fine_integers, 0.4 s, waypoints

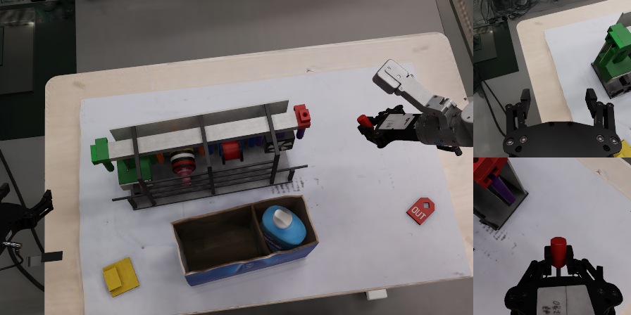R 540 -319 150, 44 44 -78, 68 -73 -3, 17. L 469 318 190, 80 -24 -55, -28 -96 0, 70. Camera 175 -16 1030, 35 -5 -93, -13 -99 0
54023,-31924,15010,-25487,-9887,-8797,1745,46942,31844,19047,26264,-3808,14094,6980

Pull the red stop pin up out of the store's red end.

53615,-36731,7495,-28260,-10467,-3827,0,46942,31844,19047,26264,-3808,14094,6980
